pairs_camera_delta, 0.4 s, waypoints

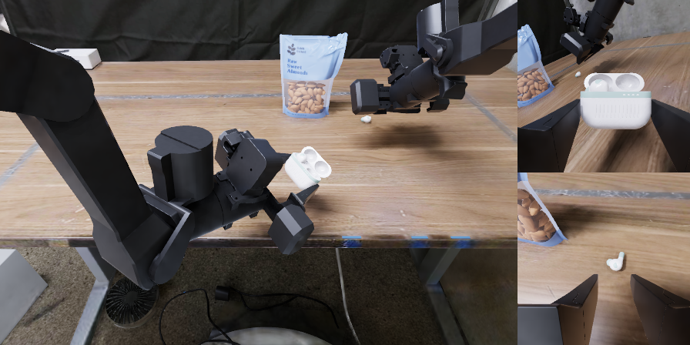R 255 -137 641, -15 9 98, 99 -6 16, 28. L 57 1 450, 80 -29 53, 55 70 -46, 57. Camera 376, -2 -76 -65

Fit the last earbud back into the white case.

R: position x=+3 y=+8 z=+22 rotation rx=+0.5 ry=+0.1 rz=+1.2 grip=+1 | L: position x=+0 y=+0 z=+0 rotation rx=-0.2 ry=-0.2 rz=+0.0 grip=-40
